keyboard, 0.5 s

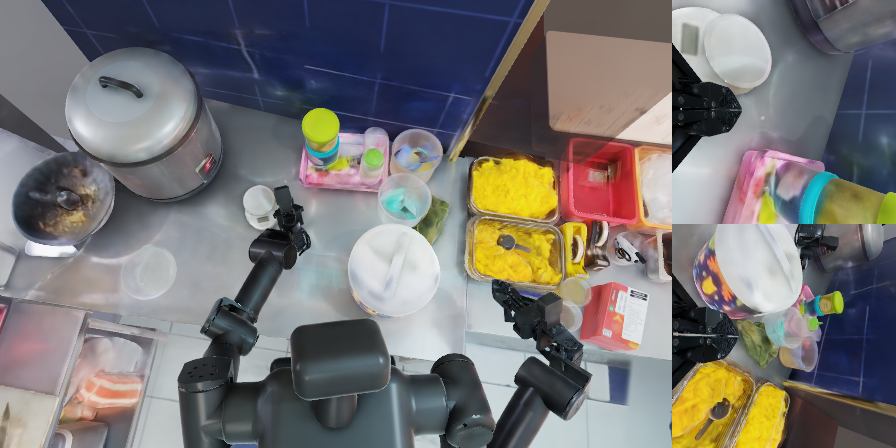R 434 1150 209, -35 59 73, 91 2 41, 0. L -161 1398 551, -18 68 71, 96 -1 26, 0. Camera 1452, 1 95 31, 100 -1 0

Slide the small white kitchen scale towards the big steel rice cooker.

L> r1
